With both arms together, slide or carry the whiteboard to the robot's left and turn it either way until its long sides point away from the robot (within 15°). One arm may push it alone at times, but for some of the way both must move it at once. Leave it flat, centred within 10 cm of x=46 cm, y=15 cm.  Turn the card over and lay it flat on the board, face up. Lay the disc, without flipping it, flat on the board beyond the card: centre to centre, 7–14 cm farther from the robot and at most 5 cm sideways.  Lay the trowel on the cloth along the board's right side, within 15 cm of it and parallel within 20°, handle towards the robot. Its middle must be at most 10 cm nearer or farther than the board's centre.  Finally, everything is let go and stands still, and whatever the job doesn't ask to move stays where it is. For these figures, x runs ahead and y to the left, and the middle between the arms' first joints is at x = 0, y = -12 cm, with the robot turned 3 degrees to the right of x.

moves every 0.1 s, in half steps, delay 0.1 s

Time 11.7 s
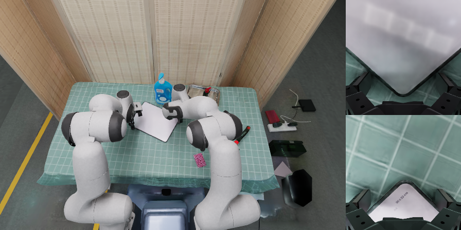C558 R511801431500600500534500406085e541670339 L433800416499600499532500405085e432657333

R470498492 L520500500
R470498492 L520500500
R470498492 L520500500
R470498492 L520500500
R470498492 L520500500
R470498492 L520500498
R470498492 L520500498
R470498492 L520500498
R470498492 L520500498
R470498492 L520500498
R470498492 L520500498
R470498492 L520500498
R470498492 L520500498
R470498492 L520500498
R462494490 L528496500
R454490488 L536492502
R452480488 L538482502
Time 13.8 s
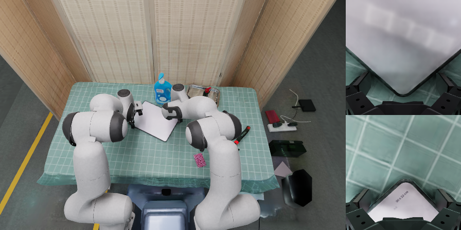C558 R511800432502600501535500406085e540669339 L432798418497600499532500405085e432656333

R456458478498508504500 L528466492
R452466468498512504500 L524474492498504494500
R450472456498516504500 L520480490498508494500
R444474442496520504500 L512480492498516494500
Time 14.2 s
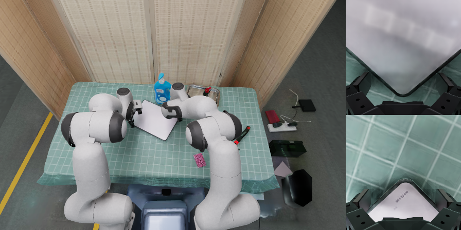C558 R510798432502600501534500406085e540668338 L432796418497600499532500405085e432656332

R440472432498524506500 L508480492498520494500
R432470420498528506500 L502480494498526494500
R428468414500532506500 L498480496498530494500
R426466410502536506500 L498482496498532494500
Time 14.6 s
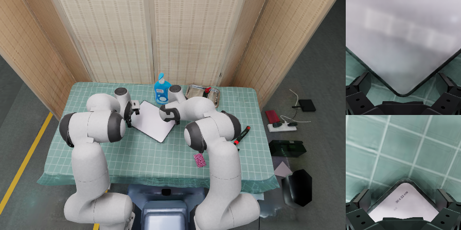C558 R506799424503600499524498403085e537666336 L427796418496600499522500402085e430656332

R424466410502538508500 L500484496498534494500
R424466410502538508500 L504486494498534492500
R424466412504538510500 L506486494496534492500
R424466414504540510500 L508488492496534492500
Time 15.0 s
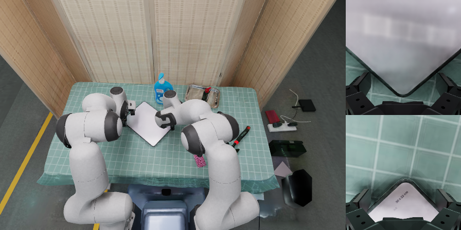C558 R500799413504600498510498401085e534662331 L420795420496600500507501400085e427656332

R422466416504540510500 L510490492496534492500
R422464418504540508500 L512494488494534492500
R420464422506540508500 L514496488494534492500
R418462424506540510500 L514498486494534492500
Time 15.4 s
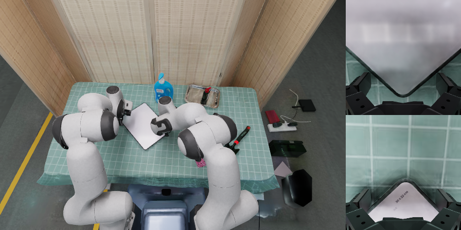C558 R493799402504600497494498400085e530658326 L416794421496600501491501400085e424656332

R418462428506540510500 L514500484494532492500
R418462432506540510500 L516500482492532492500
R418462436508540510500 L516502480492532494500
R418462440508538510500 L516504476492534494500
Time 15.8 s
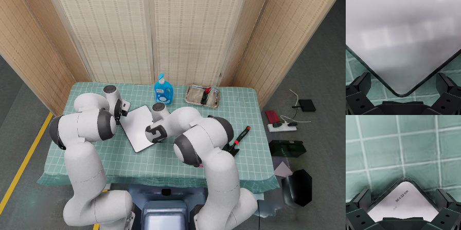C558 R485799391504600497478498402085e526656322 L412793422496600503476501403085e422656332

R418462442508538510500 L516504474490534494500
R418460446508538510500 L516504472490534492500
R418460448510538510500 L514504472490532492500
R418460450510538510500 L514504470490532492500
